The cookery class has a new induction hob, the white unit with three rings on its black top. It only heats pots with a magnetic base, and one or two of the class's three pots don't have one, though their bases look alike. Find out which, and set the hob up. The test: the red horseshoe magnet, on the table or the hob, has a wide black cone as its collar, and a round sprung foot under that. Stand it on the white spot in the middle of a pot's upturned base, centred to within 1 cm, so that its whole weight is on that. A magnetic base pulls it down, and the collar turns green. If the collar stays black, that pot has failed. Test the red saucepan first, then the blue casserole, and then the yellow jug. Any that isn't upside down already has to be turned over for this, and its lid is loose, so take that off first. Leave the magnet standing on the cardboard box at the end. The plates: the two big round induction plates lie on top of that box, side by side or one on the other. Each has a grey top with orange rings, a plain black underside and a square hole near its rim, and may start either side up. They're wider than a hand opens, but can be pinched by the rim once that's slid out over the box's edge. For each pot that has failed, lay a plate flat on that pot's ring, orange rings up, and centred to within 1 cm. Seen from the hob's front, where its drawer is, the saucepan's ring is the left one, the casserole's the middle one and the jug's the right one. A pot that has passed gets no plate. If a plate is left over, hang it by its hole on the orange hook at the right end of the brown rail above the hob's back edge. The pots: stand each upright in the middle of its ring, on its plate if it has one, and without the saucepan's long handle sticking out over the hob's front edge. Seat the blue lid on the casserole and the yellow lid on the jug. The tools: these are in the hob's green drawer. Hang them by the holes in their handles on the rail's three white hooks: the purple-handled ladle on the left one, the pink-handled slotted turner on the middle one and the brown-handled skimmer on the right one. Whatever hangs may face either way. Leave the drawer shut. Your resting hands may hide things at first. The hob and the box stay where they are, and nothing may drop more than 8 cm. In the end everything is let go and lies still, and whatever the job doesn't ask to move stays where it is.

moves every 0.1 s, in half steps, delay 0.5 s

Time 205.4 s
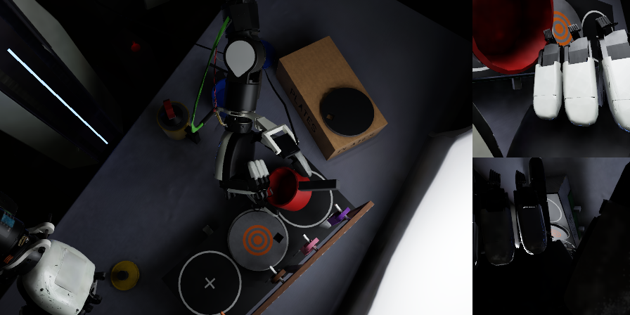C574 R428656238470594516415466540090 L525667282575560473441543432069

R499500494 L519504497498492538490
R497498493 L515500496498492538490
R499498496 L513498496498492538490
R497500495 L507502495499494532490
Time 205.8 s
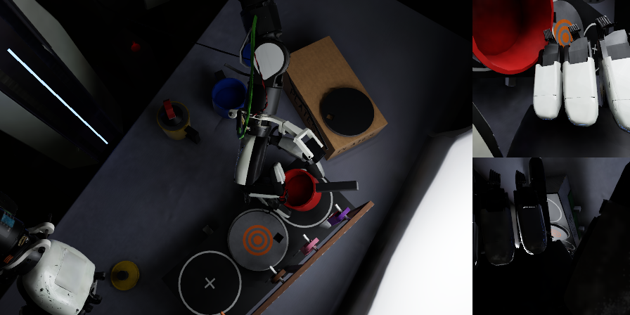C574 R428656238470594516415466540090 L531671283561577480438530428069

R497500493 L505508497498496524490
R499498494 L501508496498500514490
R499498494 L498510498499500508490
R499498496 L498514500
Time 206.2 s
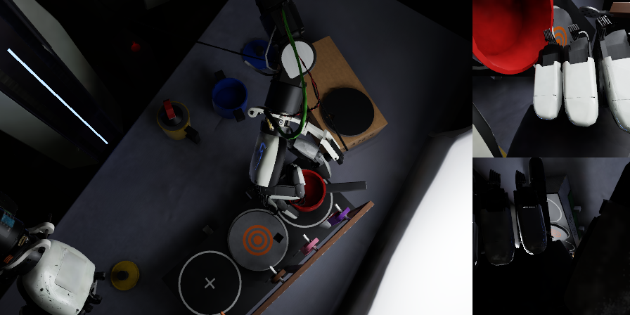C574 R428656238470594516415466540090 L535672282536592484437511423069

R497500495 L496516499
R497500493 L496516499
R497498493 L496512499
R499498494 L498508500
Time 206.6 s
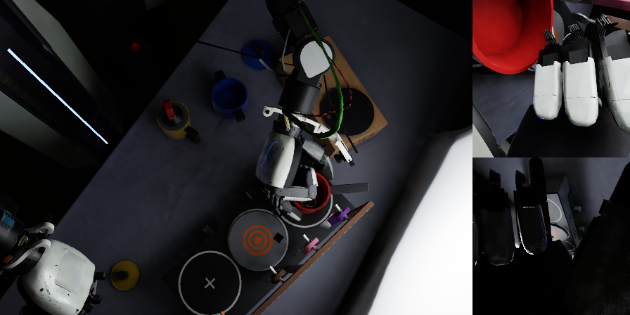C574 R428656238470594516415466540090 L536672282523596484439501421069

R499500494 L498504500
R497500495
R497498495
R499498494 L496502499
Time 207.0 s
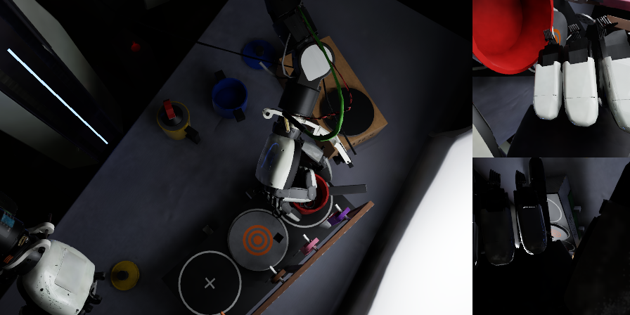C574 R428656238470594516415466540090 L536675282522596484439501421069

R499500494 L496502499
R499500494
R497498493
R497498495
R499498496
R499500494
R497500493
R497498493
R499498496
R499500496 L500506500
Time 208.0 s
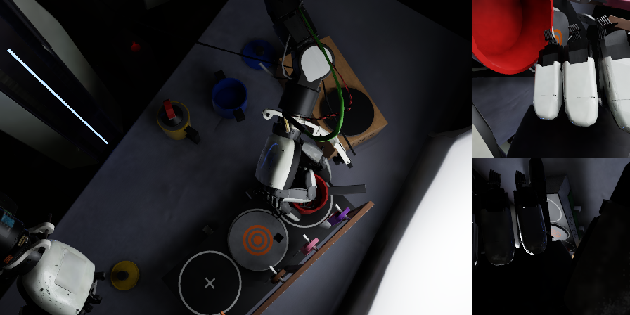C574 R428656238470594516415466540090 L536675282522596484439501421069

R499500494 L500510500
R497498493 L500514500
R497498493 L502512500
R499500496 L502512500
R499500496 L502512500
R497498493 L502508500500500502529
R497498493 L502506502502500502529
R499498494 L499506504502500500523
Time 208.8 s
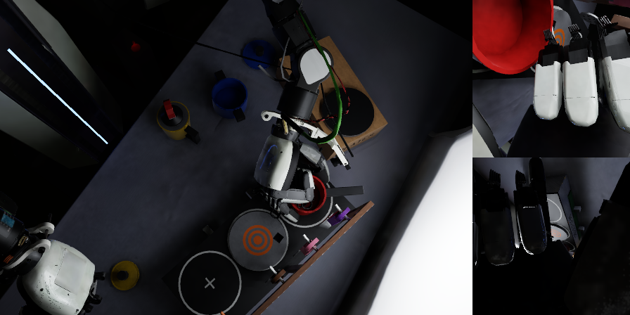C574 R428656238470594516415466540090 L535677282522596484438501421069

R499500494 L500504502502500500513
R499500496 L502502502502500500508
R497500495 L502502502500500500506
R497498493 L502500500500500500505
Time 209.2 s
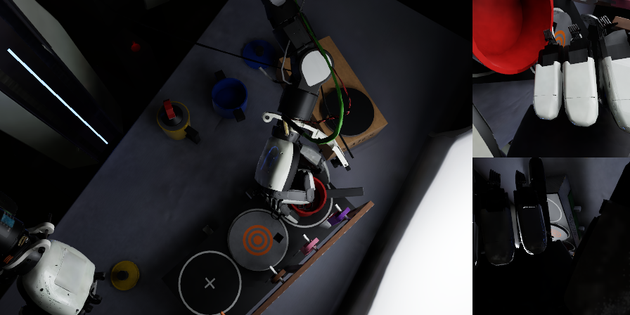C574 R428656238470594516415466540090 L536678281521596482438499421070

R497498493
R499498496
R497500495
R499500494
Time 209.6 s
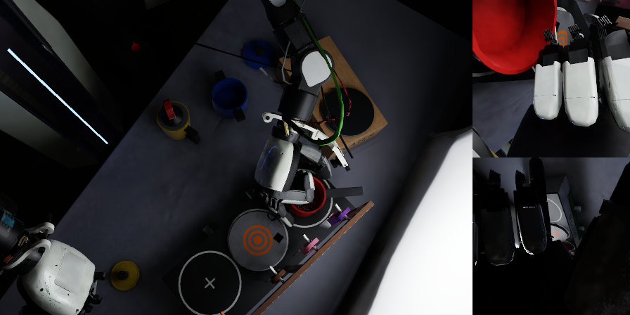C574 R428656238470594516415466540090 L536679282521596483438500421089

R499498494
R497498493
R497500495
R499500496
R497500493
R499498494
R499498494
R499498496
R497500495
R497500493
R497498493
R502498498494496499500 L497496504
R506498501492492497500 L495490505
R515498510487482494500 L487476508
R518498517483474493500 L486460510
R523498524481470493500 L483446506492496497500
R524500526479468491500 L480440499486492498500
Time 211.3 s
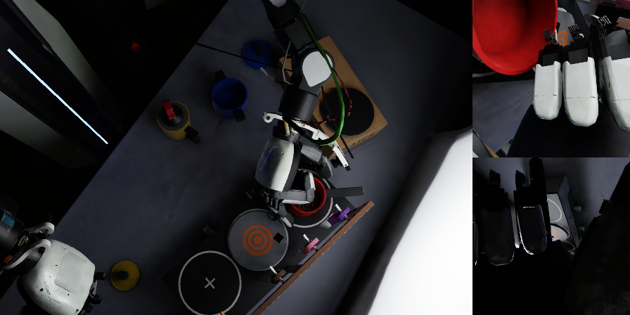C574 R428656238470594516415466540090 L536679282521596484438500421091

R524498526479466491500 L479444493480484499488
R522500528479466491500 L480446485476478500488
R522500528479466491490 L479464495481472505474
R522500528479466493490 L477476505487468508478
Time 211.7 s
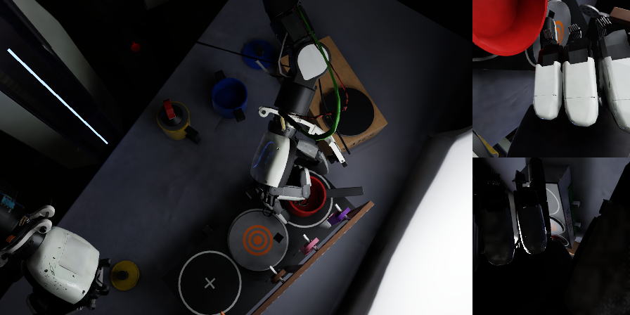C574 R431655240473596504409474532090 L533674283520597484438500421091

R522500528479466493477 L474498524497464508469
R524500528479466493480 L470518540506464511478
R522502528479466493471 L490530551514466512484
R522502528479466493480 L516532553516466513493
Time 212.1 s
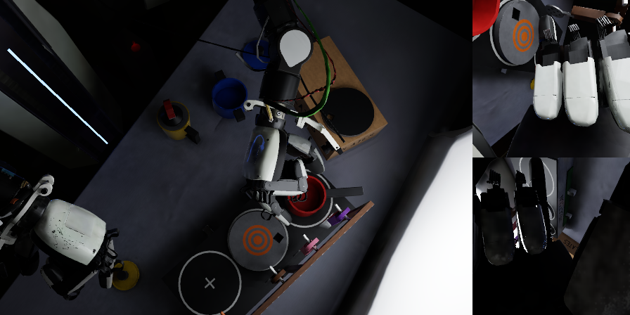C574 R436655244481598489403484517090 L531665281524593474446491417085

R517502523481470495482 L550522548514468504500
R513504520482476497491 L565516542510470503500
R512502516482478497500 L570510535508472503500
R514502516484478496500 L572508535508472503500
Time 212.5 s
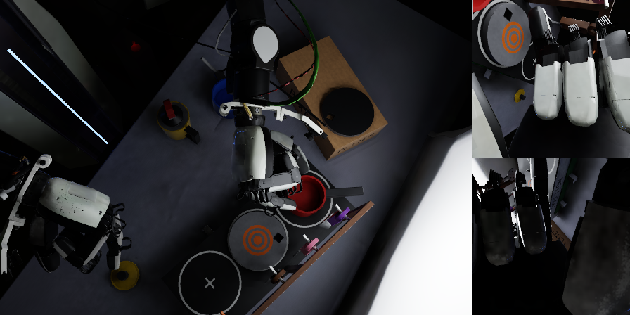C574 R443654250495596471400494495066 L527663285528593477468486406047

R515502518484478496500 L568508534508474501500
R516504516484478496500 L567510536510476501500
R508504511490486499500 L543506523506484501500
R509504507488486498500 L541506526505484505500
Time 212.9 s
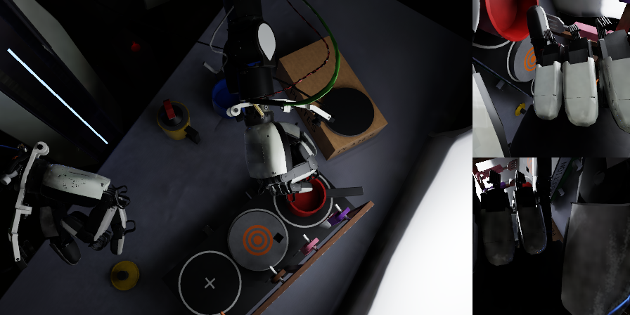C574 R447654254507591460403498477046 L536667293528596491488494401043

R515500510486482496500 L547508535507480505500
R516500513484480496500 L555510540509476509500
R513502510486484496500 L557512551510474512500
R511502510488486496500 L553516554508472515500
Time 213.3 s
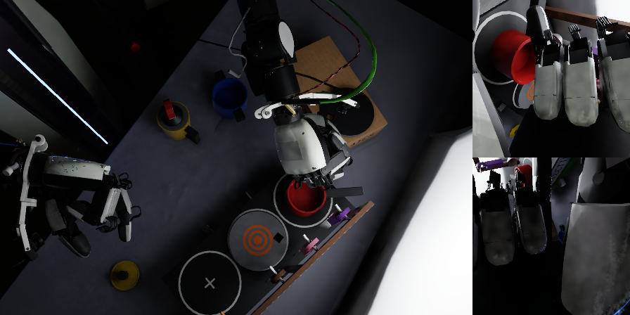C574 R450653258518587455407500464046 L549669300528596501505500400043

R509502507490488499500 L544514547508476511500
R506502503494494499500 L541514549508476513500
L541516551510476518500
L532514545508480515500
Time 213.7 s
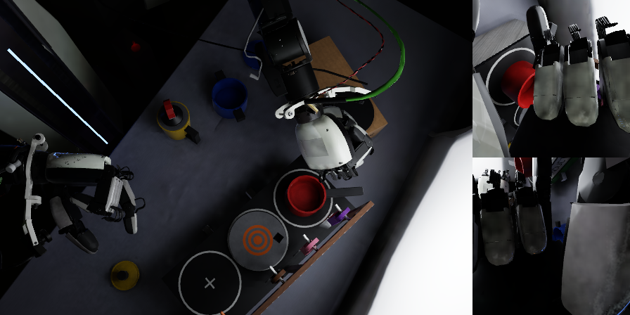C574 R453653261526583451411500454046 L558670307525596510517506402043

L524512542503482519500
L519512537503484519500
L514512530501484520500
L511506524502490512500
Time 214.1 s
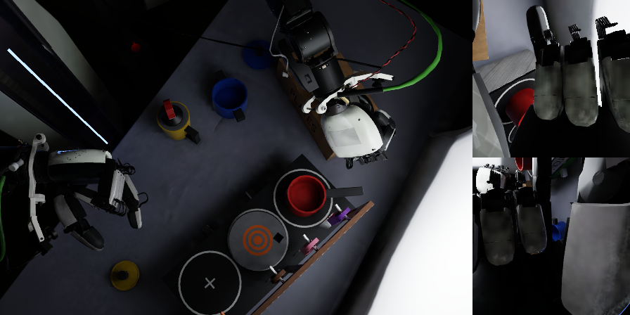C574 R454653262530581449414500449046 L567673317514597520532514406043

L506506517500490516500
L504504517497492518500
L504504515495492518500
L504504515498494516500
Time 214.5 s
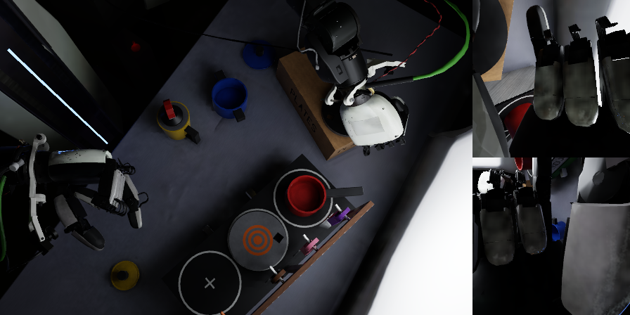C574 R455653262530581449414500449046 L572676325501597524540522411043

L502502510498494512500
L499498506491496519500
L497496504486498528500
L496494501482496528500
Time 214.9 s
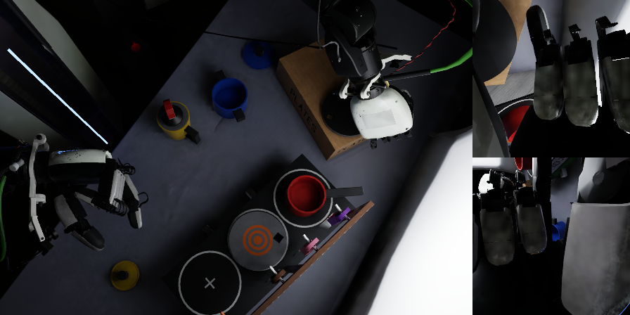C574 R455653262530581449414500449045 L573677329489596524543527413043

L498490500483496520500
L498494498490498511500
L499496496495498505500
L499500496
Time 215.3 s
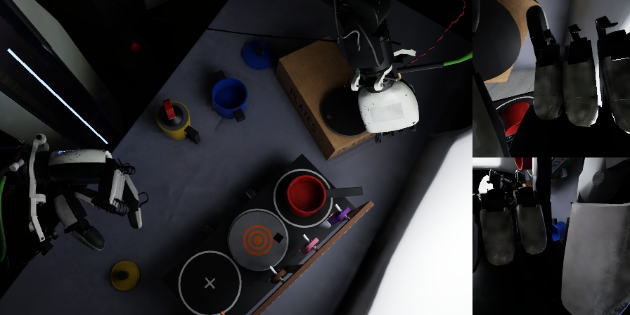C574 R455653262530580449414500449045 L573677331478595521541529413043

L499498496
hold
hold
hold
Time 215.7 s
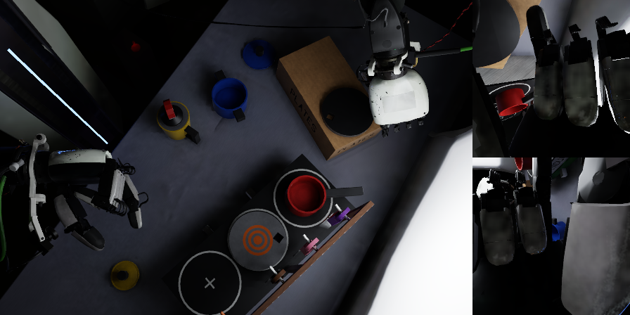C574 R455653262530580449414500449045 L573676331467594513540526412043

L498516498
L498534498
L496534499
L494522501
L488508502
L479504507
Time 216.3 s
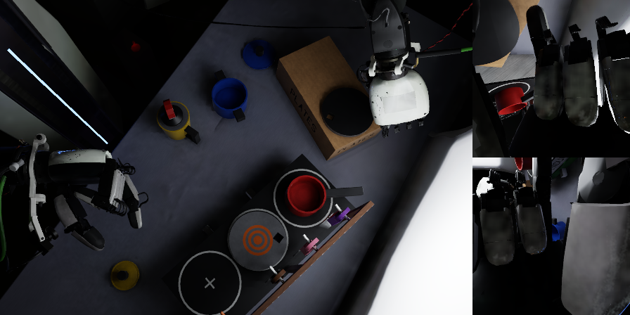C574 R455653262530580449414500449045 L573676331467593512539525412043

L464502511
L459502516
L455502518
L453502515
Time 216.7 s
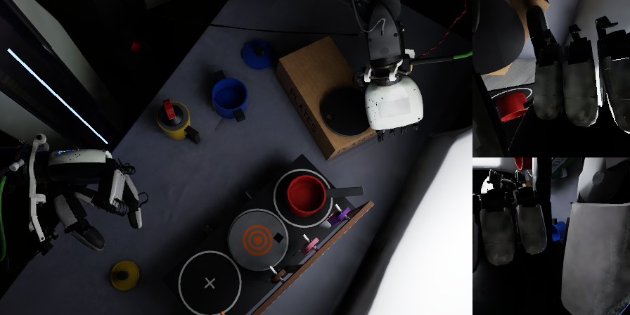C574 R455653262530580449414500449045 L572681330466593512540525412043

L453502515
L453502515
L468502511
L480502509
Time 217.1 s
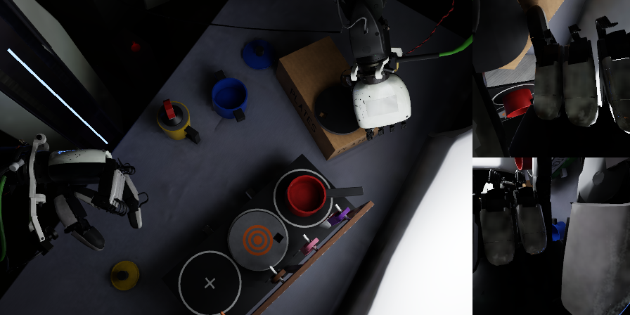C574 R455653262530580449414500449045 L566681331466594510540524412043

L495498503
L504492503
L502478498504504499500
L501462494507506497500
